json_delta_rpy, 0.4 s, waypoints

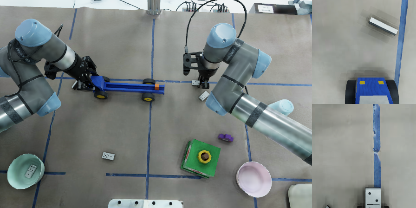R 593 -218 14, 0 -2 -100, 100 -2 0, 35. L 550 213 72, -2 -34 -94, 100 -1 -2, 47. Camera 195 -22 807, 35 0 -94, 2 -100 1

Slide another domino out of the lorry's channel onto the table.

{"right": {"position": {"x": 0.4, "y": 0.7, "z": 41.3}, "grip": 0.39}, "left": {"position": {"x": 0.1, "y": 0.1, "z": 0.0}, "grip": 0.07}}
